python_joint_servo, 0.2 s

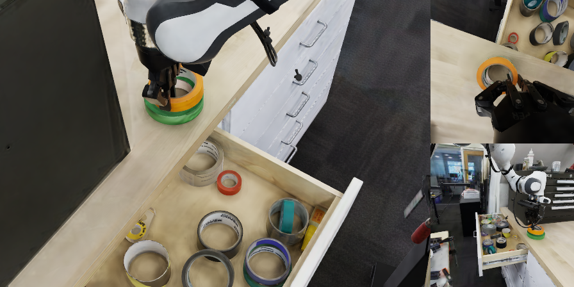R joints -21 36 18 -98 -15 132 -1, 663 -53 58, -3 0 -100, -9 100 0, 19. Camera 369 470 756, 20 -54 -82, -93 -36 0
arm.servo_j([-0.360, 0.634, 0.321, -1.710, -0.257, 2.298, -0.019])
arm.gripper.move(0.019)

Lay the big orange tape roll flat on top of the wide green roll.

arm.servo_j([-0.357, 0.658, 0.313, -1.715, -0.268, 2.354, -0.005])
arm.gripper.move(0.000)
